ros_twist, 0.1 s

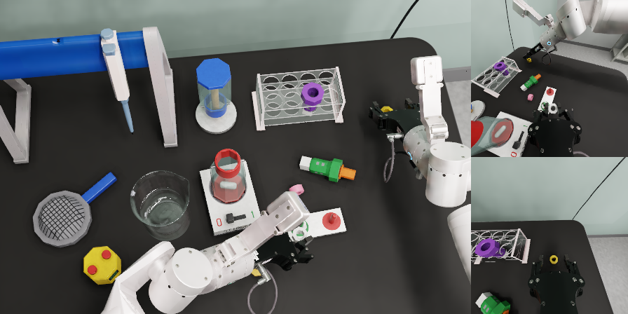R 654 -367 56, 79 0 -61, 0 -100 0, 55. L 421 -150 95, 34 -75 -57, -91 -42 2, 23. Camera 179 -19 1007, 39 -4 -92, -11 -99 0

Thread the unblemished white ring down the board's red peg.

right_twist: {linear: {x: 0.000, y: 0.000, z: 0.000}, angular: {x: 0.00, y: 0.00, z: 0.00}}
right_gripper: {position: 0.056}
left_twist: {linear: {x: 0.089, y: -0.087, z: -0.068}, angular: {x: 0.03, y: -0.10, z: -0.20}}
left_gripper: {position: 0.012}
